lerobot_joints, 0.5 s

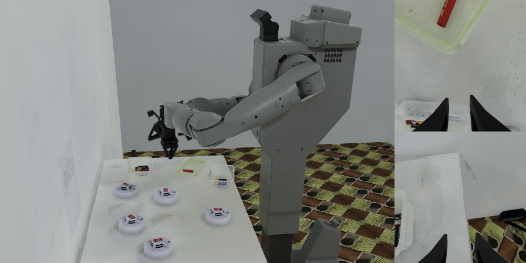R joints -7 -43 22 113 -80 -36 -51, 598 -278 116, 74 -3 -68, -13 -99 -9, 29. L joints 70 24 -91 -94 -20 -10 83, 512 -62 104, -1 0 -100, -15 99 0, 22. Torso joints -170. Base. Camera 574 1752 884, -10 -93 -34, -99 10 0
{"right_j1.pos": -7.2, "right_j2.pos": -43.5, "right_j3.pos": 22.0, "right_j4.pos": 112.7, "right_j5.pos": -79.6, "right_j6.pos": -36.2, "right_j7.pos": -51.3, "right_grip.pos": 32, "left_j1.pos": 70.5, "left_j2.pos": 23.8, "left_j3.pos": -91.0, "left_j4.pos": -94.3, "left_j5.pos": -19.9, "left_j6.pos": -9.7, "left_j7.pos": 82.7, "left_grip.pos": 25, "t1.pos": -170.0, "forward.pos": 0.0, "left.pos": 0.0, "turn_left.pos": 0.0}

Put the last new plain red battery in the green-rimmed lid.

{"right_j1.pos": -7.2, "right_j2.pos": -43.5, "right_j3.pos": 22.0, "right_j4.pos": 112.7, "right_j5.pos": -79.6, "right_j6.pos": -36.2, "right_j7.pos": -51.3, "right_grip.pos": 34, "left_j1.pos": 71.1, "left_j2.pos": 18.1, "left_j3.pos": -89.8, "left_j4.pos": -82.0, "left_j5.pos": -18.8, "left_j6.pos": -10.9, "left_j7.pos": 82.2, "left_grip.pos": 17, "t1.pos": -170.0, "forward.pos": 0.0, "left.pos": 0.0, "turn_left.pos": 0.0}
